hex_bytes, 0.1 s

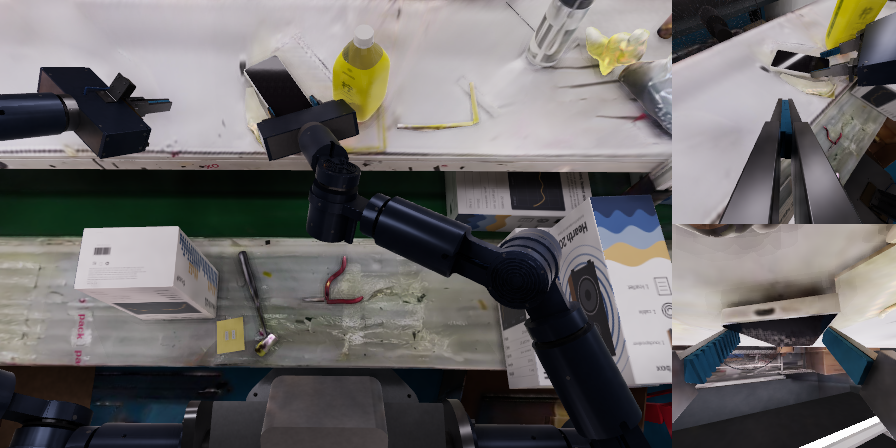R -84 784 539, -29 58 76, -94 -2 -34, 79. L -290 679 471, 54 66 53, 71 -1 -70, 0. Camera 1261, 0 93 36, 100 0 0

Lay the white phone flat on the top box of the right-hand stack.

81F7FE7137FC80880A943800800800800800800FFF
